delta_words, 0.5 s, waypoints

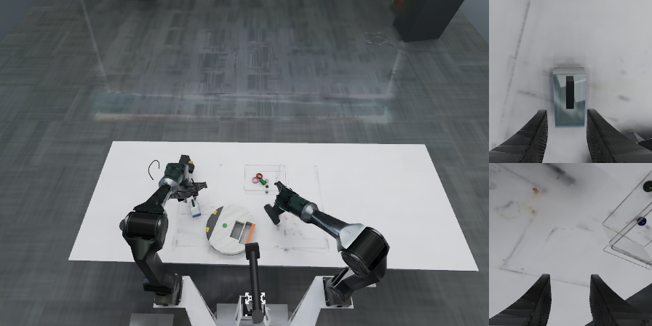R 164 925 406, 23 89 38, -54 -21 82, 30. L -246 963 438, 0 100 0, 94 0 33, 30. Camera 1059, -2 85 53, 100 2 0

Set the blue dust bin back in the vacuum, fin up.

R right 38 up 12 away 16 tipaway 3 cw 6 tipleft 3 open 1 L up 1 near 1 tipaway 0 close 1
